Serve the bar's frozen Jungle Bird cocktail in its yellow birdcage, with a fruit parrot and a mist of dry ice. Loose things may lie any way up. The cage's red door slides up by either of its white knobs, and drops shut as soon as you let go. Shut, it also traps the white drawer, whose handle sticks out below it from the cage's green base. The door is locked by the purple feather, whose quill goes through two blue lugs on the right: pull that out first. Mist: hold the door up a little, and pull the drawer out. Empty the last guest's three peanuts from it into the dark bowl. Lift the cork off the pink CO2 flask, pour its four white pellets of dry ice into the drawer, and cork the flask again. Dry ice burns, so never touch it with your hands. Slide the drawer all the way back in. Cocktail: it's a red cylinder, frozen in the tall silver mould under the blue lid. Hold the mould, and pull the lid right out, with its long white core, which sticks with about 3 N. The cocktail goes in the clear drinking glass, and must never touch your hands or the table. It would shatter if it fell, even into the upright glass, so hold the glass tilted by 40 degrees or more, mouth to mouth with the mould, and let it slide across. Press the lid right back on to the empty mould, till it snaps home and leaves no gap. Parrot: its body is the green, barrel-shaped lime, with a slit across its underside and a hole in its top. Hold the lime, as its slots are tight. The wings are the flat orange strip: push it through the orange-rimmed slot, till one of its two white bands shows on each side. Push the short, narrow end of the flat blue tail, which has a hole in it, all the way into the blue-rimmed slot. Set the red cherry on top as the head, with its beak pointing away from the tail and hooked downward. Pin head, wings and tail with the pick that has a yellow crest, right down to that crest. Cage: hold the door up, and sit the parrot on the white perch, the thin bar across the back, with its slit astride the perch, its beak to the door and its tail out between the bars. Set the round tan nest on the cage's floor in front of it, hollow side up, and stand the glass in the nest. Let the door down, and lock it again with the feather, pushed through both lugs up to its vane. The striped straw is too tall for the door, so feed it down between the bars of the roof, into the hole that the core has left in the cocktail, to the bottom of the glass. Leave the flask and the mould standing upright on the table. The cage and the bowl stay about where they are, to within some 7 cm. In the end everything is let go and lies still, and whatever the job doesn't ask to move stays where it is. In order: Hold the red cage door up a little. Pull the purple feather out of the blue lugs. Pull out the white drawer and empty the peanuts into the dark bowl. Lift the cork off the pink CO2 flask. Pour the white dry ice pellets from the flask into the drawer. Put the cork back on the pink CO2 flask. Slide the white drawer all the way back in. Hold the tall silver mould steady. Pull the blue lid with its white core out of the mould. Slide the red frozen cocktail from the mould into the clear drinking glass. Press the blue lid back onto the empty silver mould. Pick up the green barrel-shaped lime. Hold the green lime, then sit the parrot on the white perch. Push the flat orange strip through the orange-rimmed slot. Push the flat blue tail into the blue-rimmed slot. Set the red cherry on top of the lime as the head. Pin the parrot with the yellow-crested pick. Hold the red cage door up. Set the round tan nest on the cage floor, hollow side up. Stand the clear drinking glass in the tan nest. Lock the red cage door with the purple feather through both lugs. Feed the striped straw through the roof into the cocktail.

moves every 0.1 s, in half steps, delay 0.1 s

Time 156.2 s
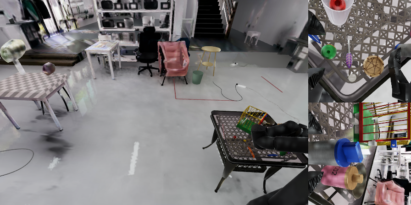C537 R801760471437530572575501566065e893687397 L763745423525594524574497433060e668689400

L500502500502504505500
hold
hold
hold
hold
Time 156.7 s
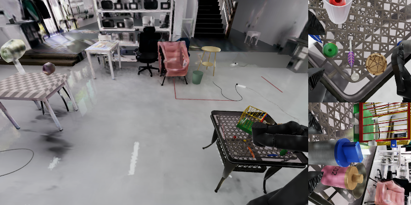C537 R801760471437530572575501566065e893687397 L763746422523594524572500431060e669686402

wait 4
L504518506500494500500
L507534509500490500500
L508536503498492499500
L508530501496494499500e505502504
L508524501e504496508
L502518505500498500500
